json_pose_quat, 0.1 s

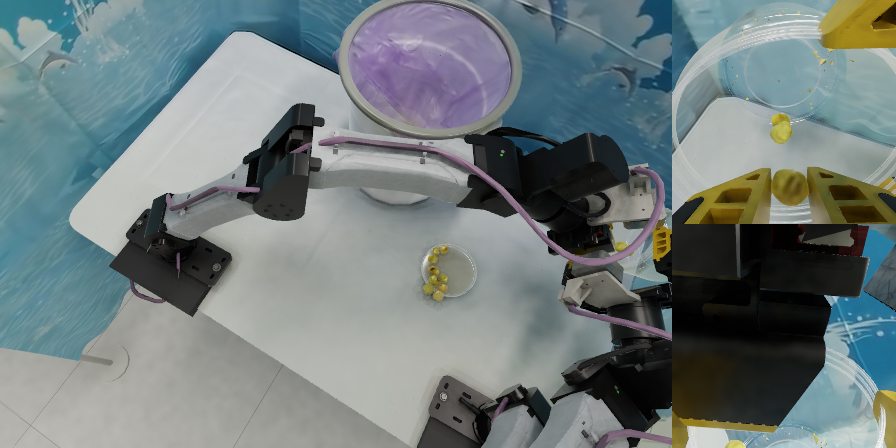R 270 -318 226, 93 37 -4, 19 -38 90, 93. L 287 -302 207, 30 -80 -52, -93 -36 0, 18. Camera -99 -69 758, 35 18 -92, 49 -87 1
{"right": {"position": [0.270, -0.318, 0.226], "rotation": [0.253, 0.523, 0.494, 0.646], "gripper": 0.093}, "left": {"position": [0.287, -0.302, 0.207], "rotation": [0.278, 0.720, -0.493, 0.401], "gripper": 0.018}}

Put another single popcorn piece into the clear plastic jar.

{"right": {"rotation": [0.253, 0.524, 0.494, 0.646], "gripper": 0.086}, "left": {"position": [0.287, -0.303, 0.211], "rotation": [0.277, 0.720, -0.490, 0.407], "gripper": 0.015}}
